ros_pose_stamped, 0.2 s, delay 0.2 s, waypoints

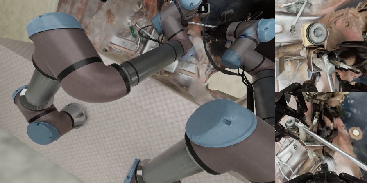R 729 -125 276, -3 53 -85, 74 -56 -37, 0. L 739 -1 284, 6 -3 -100, 100 6 6, 39. Camera 471 -31 1105, -27 11 -96, 43 -88 -22
right_pose: {position: {x: 0.7294, y: -0.1251, z: 0.2757}, orientation: {x: -0.877, y: -0.394, z: -0.096, w: 0.256}}
right_gripper: {position: 0.0000}
left_pose: {position: {x: 0.7386, y: -0.0012, z: 0.2839}, orientation: {x: 0.687, y: 0.726, z: 0.009, w: 0.034}}
left_gripper: {position: 0.0389}

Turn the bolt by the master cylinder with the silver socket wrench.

right_pose: {position: {x: 0.7224, y: -0.1247, z: 0.2923}, orientation: {x: -0.876, y: -0.395, z: -0.103, w: 0.257}}
right_gripper: {position: 0.0001}
left_pose: {position: {x: 0.7393, y: -0.0006, z: 0.3162}, orientation: {x: 0.686, y: 0.726, z: 0.009, w: 0.037}}
left_gripper: {position: 0.0395}
